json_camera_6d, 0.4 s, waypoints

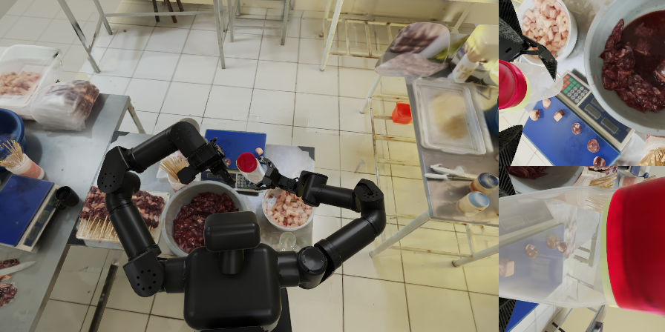R -12 12 1386, -78 -30 56, 45 -88 16, 90. L -86 16 1188, 24 22 95, -51 -80 31, 94. Camera 1427, -1 -51 -86
{"right": {"position": [-0.012, 0.012, 1.386], "rotation": [-0.441, -0.371, -0.817, 0.451, -0.879, 0.156], "gripper": 0.090}, "left": {"position": [-0.086, 0.016, 1.188], "rotation": [-0.828, 0.554, 0.079, -0.508, -0.804, 0.309], "gripper": 0.094}}

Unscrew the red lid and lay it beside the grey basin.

{"right": {"position": [-0.072, 0.051, 1.382], "rotation": [-0.487, -0.259, -0.834, 0.255, -0.956, 0.147], "gripper": 0.049}, "left": {"position": [-0.086, 0.017, 1.189], "rotation": [-0.833, 0.547, 0.082, -0.499, -0.808, 0.313], "gripper": 0.094}}
